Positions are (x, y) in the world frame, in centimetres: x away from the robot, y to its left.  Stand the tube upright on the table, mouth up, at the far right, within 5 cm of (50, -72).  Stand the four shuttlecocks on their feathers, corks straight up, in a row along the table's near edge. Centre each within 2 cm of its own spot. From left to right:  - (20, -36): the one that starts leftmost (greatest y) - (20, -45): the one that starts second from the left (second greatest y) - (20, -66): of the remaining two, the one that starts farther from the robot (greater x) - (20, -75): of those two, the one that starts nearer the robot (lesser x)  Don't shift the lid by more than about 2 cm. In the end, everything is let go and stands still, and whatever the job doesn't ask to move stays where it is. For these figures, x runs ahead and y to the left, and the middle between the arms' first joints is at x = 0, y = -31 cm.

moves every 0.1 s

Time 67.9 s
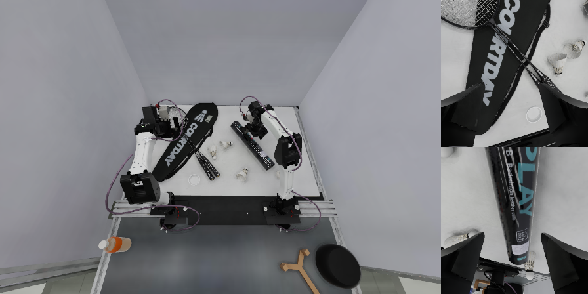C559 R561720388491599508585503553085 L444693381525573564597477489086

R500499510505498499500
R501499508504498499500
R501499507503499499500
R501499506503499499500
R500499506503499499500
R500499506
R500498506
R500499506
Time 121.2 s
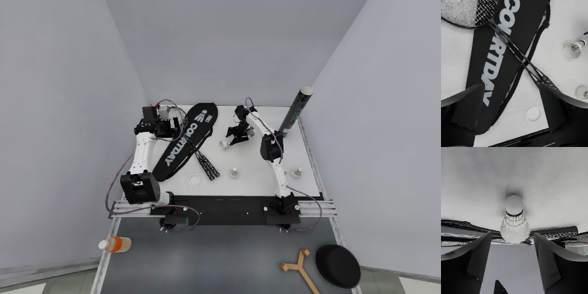C559 R523730394469594487538500408062 L444693381525573564597477489086

R500499498
R500499498
hold
R499502498
R499504498
R498511497499499499500
R496516497
R494521499
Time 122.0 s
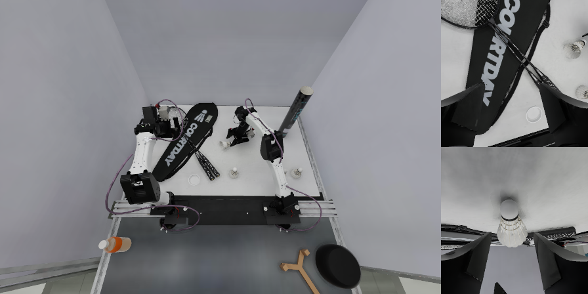C559 R524733392470594484538496408062 L444693381525573564597477489086

R493525499501498501500
R493522502503498501500
R493519504503498501500
R493515504503498501500
R493512504503498501500
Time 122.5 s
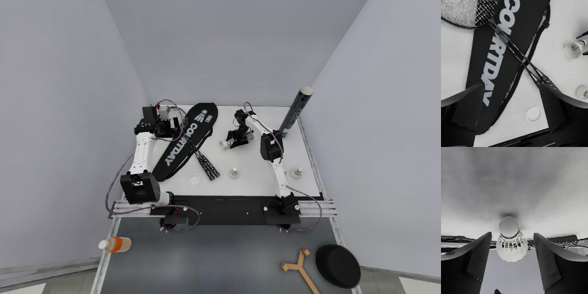C559 R524738392470594484538497408062 L444693381525573564597477489086

R494512502502498501492
R495511500501498501492
R495509500501498501484
R495508500501498500484
R495507500501498500484
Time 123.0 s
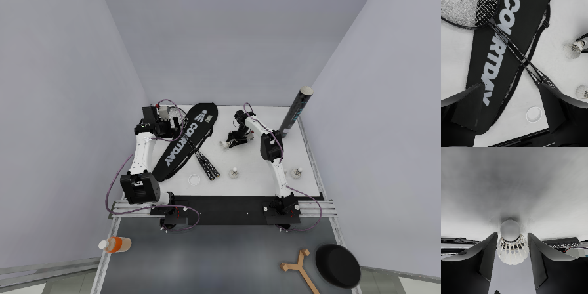C559 R523739393469594485538498408041 L444693381525573564597477489086

R495507500501498500484
R495506501501498501484
R495506501501499501484
R495500501501499501484
R495494501501498500492
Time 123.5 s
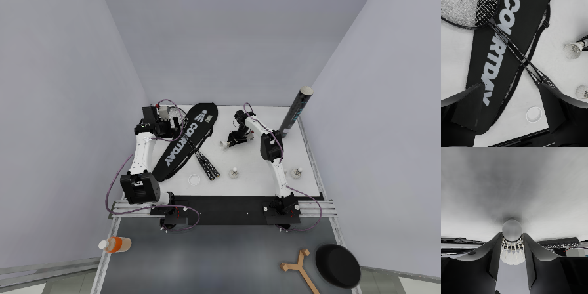C559 R523739393469594485538498408029 L444693381525573564597477489086

R497479497503497496492
R499464493505496493492
R507464482510492483490
R512466470514489475490
R519474464519487469490
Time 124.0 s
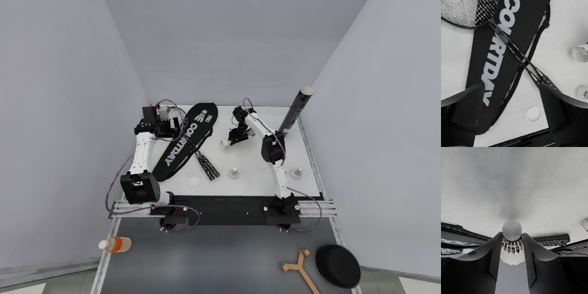C559 R525728388483598493543501410029 L444693381525573564597477489086

R525486461520486465490
R530494468522486464490
R532497478526487465490
R532496483529486466490
R531492486531486467490
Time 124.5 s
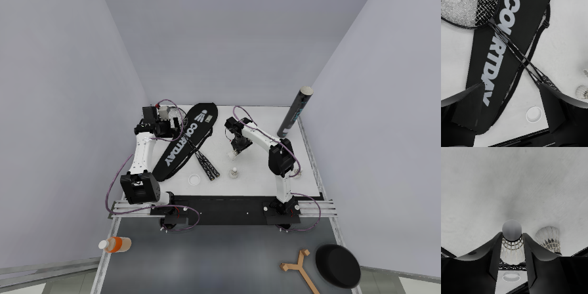C559 R536723370522596516561500420029 L444693381525573564597477489086

R529488489533485469490
R529486491534485470490
R528486490535484472490
R526485490535484473490
R522483489536482475490
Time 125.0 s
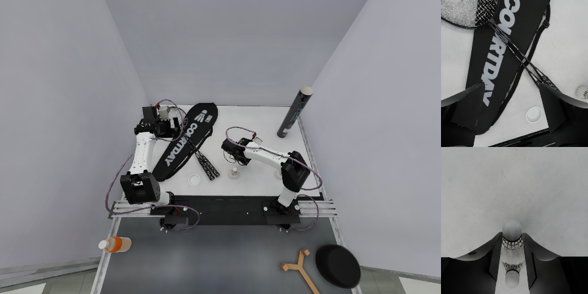C559 R547720357542574552577501437029 L444693381525573564597477489086

R518481488537481477490
R514480487537479480490
R510479485538478482490
R506482487536478486490
R503485488534479488490
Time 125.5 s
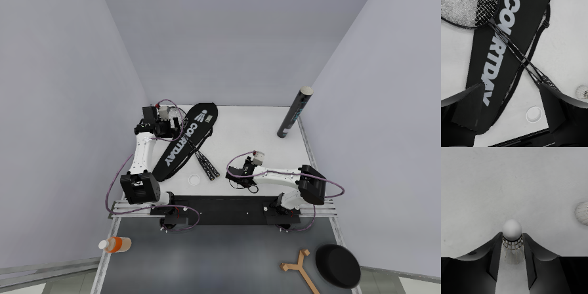C559 R555717346534541585593501463029 L444693381525573564597477489086

R500497494528485492490
R496507499523489495490
R493514504516494497490
R492518505512497499490
R490514506509498499490
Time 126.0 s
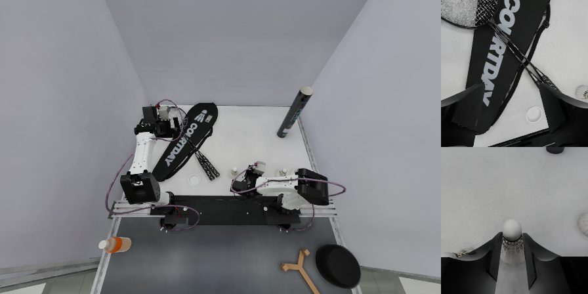C559 R556723344525526593596502473029 L444693381525573564597477489086

R491511505508498499490
R493505504507498499490
R494501503507498498490
R495499503507498496490
R496499502506498495490
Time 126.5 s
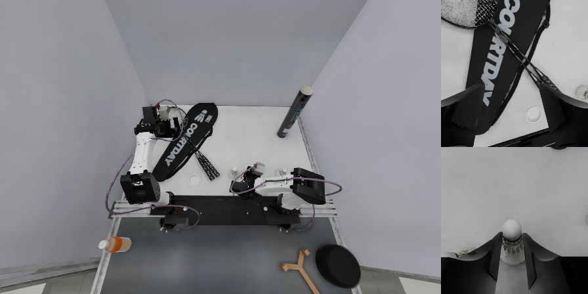C559 R555725344525525594596505473029 L444693381525573564597477489086

R497498502506498495490
R497498502506498495490
R497498502506498496490
R497498502506498496490
R497498502506498496490
R497498502506498495490
R497498502505498495490
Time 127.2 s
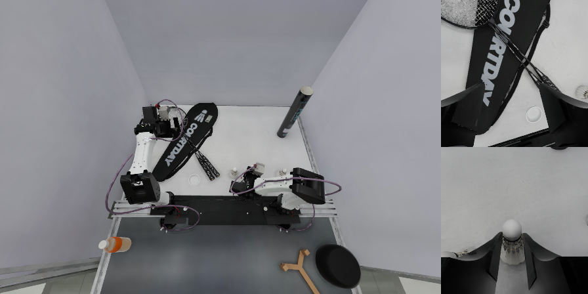C559 R555725344524524594596505473029 L444693381525573564597477489086

R497498502505498495490
R497498502505498495490
R497504501503498494490
R497510499502498493490
R498512499501498491490
R499512499501498491490
R498507500502498493490
R497505500502498495490
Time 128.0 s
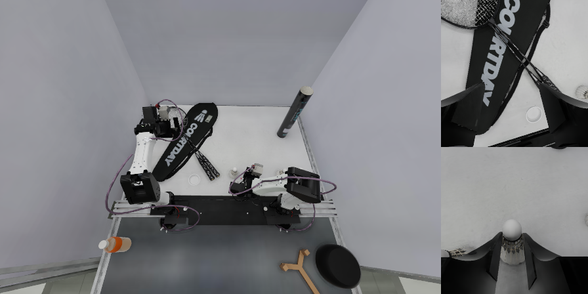C559 R555728344525524594596500474029 L444693381525573564597477489086

R497504500502498495535
R497504500502498495535
R497504500502498496527
R497504500502498496500
R497503500502498496500
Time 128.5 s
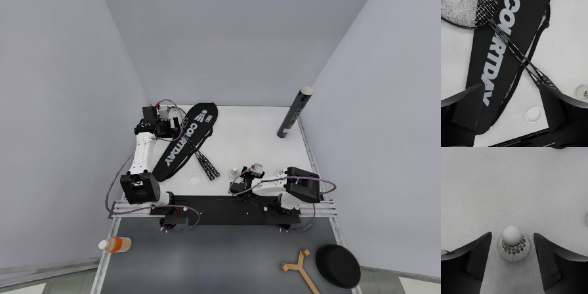C559 R555728344525524594596500474063 L444693381525573564597477489086

R497503500502498496500
R497501499502498496500
R496499498502498496500
R495493494502498495500
R495487491502498495500
R493475488501498494500
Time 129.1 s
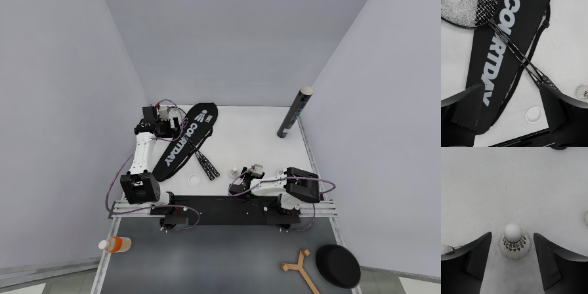C559 R554726342525524594597501475063 L444693381525573564597477489086

R494468487500499492500
R501455488494502486523
R507445490489504480523
R516442492486505477516
R522442491485504476500
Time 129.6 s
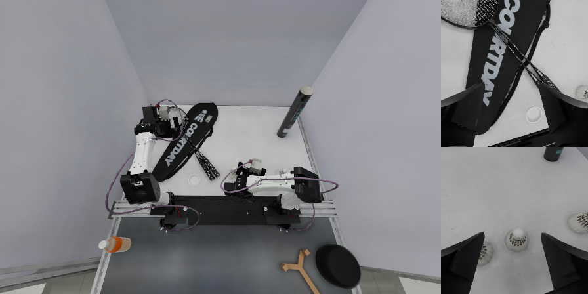C559 R551708339529530591596494472085 L444693381525573564597477489086

R526471492488503477500
R524498493490501477500
R517516495493500480500
R510521497495499484500
R504515499497499488500
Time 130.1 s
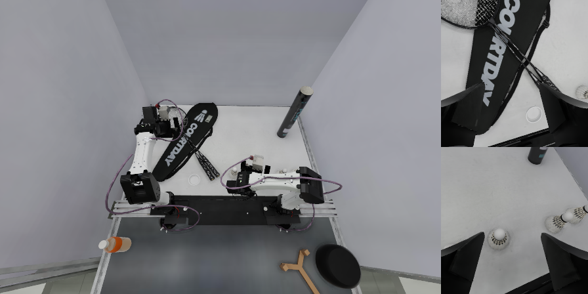C559 R558705337536533587593478470085 L444693381525573564597477489086

R501510500498498491500
R499507501499498493500
R499506501499498493500
R499506501499499493500
R498505501499499493500
R498505501499499493500
R498505501499499493500
R498505501499499493500
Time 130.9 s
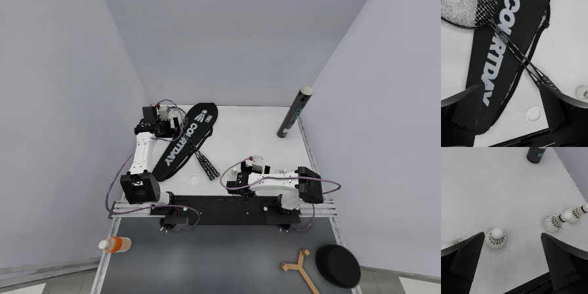C559 R558706337536533587592476471085 L444693381525573564597477489086

R498505501500498493500
R498503501500498494500
R499501501500499496500
R499501501500499496500
R499501501500499496500
R499501501500498496500
R499501501500498496500
R499501501500499496500
R499501501500499496500
R499501501500499496500
R499501501500499496500
R499501501500499496500
R499501501500499496500
R499501501500499496500
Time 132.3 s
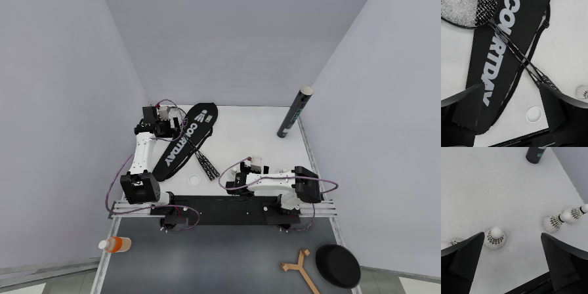C559 R558707337537532587592473471085 L444693381525573564597477489086

R499500501500499497500
hold
R499498501
R499498501
R499498501
R499498501
R499498501
R499498501
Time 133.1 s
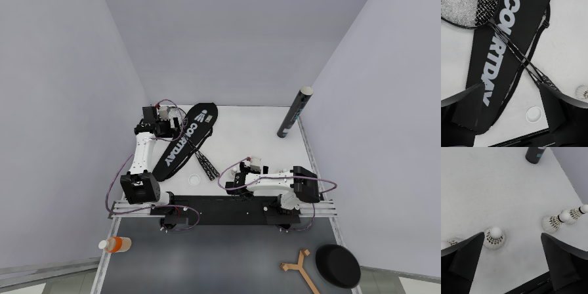C559 R558708337538532587591471471085 L444693381525573564597477489086

done
